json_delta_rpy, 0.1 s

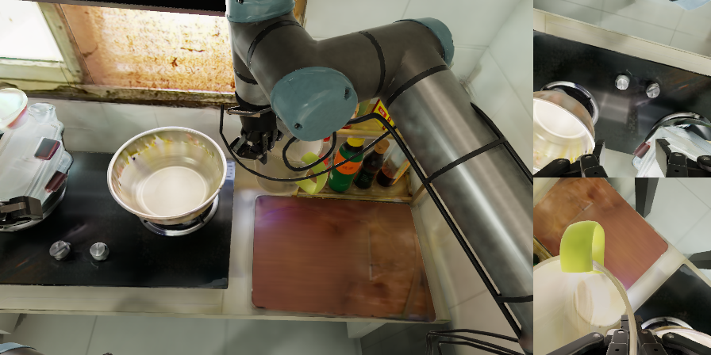R 404 12 424, 7 -7 -99, -69 72 -10, 6. L 261 407 407, 45 3 -89, -27 96 -10, 56. Camera 12 36 919, 57 -5 -82, 2 -100 7

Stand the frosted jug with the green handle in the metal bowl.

{"right": {"position": {"x": 5.4, "y": 36.8, "z": -0.4}, "rotation": {"roll": 0.0, "pitch": 0.0, "yaw": 3.7}, "grip": 0.00}}
